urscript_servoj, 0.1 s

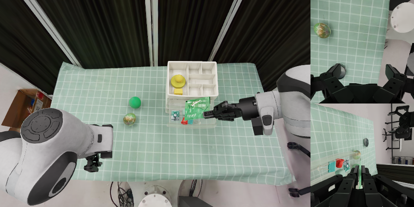R joints 21 -4 -37 -137 55 101 97, 440 -176 276, -2 86 -50, 9 50 86, 6. L joints -28 -45 21 -163 17 118 18, 303 214 250, -1 0 -100, -99 -11 1, 85. Camera 233 5 869, 38 3 -92, 4 -100 -1
servoj([0.3652, -0.0685, -0.6479, -2.3884, 0.9553, 1.7555, 1.6843]) # right
rq_move(237) # right
servoj([-0.4858, -0.7873, 0.3713, -2.8402, 0.2944, 2.0608, 0.3132]) # left
rq_move(1) # left

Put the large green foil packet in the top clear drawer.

servoj([0.3641, -0.0254, -0.6531, -2.3581, 0.9686, 1.7262, 1.6519]) # right
rq_move(254) # right
